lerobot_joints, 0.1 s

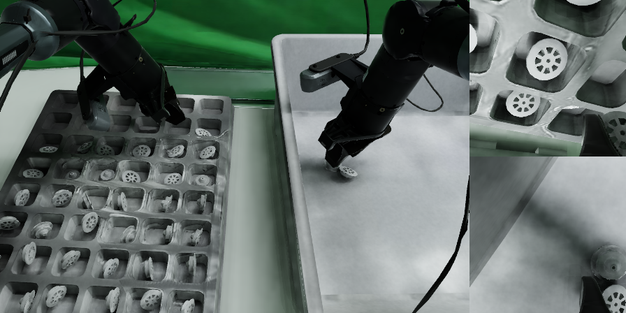R joints 19 126 -105 9 65 -22, 447 -121 51, 8 17 -98, 61 -79 -9, 34. L joints -10 134 -118 -24 62 -112, 516 135 65, 19 -41 -89, 92 38 3, 26. Camera 29 33 509, 66 1 -75, 2 -100 1
{"right_j1.pos": 18.7, "right_j2.pos": 125.9, "right_j3.pos": -105.3, "right_j4.pos": 9.1, "right_j5.pos": 64.6, "right_j6.pos": -21.7, "right_grip.pos": 34, "left_j1.pos": -9.9, "left_j2.pos": 134.5, "left_j3.pos": -118.1, "left_j4.pos": -24.1, "left_j5.pos": 62.3, "left_j6.pos": -112.1, "left_grip.pos": 26}

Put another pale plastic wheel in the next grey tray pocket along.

{"right_j1.pos": 18.8, "right_j2.pos": 126.9, "right_j3.pos": -103.9, "right_j4.pos": 9.6, "right_j5.pos": 61.3, "right_j6.pos": -21.7, "right_grip.pos": 33, "left_j1.pos": -9.8, "left_j2.pos": 134.7, "left_j3.pos": -115.7, "left_j4.pos": -25.1, "left_j5.pos": 58.9, "left_j6.pos": -110.2, "left_grip.pos": 4}
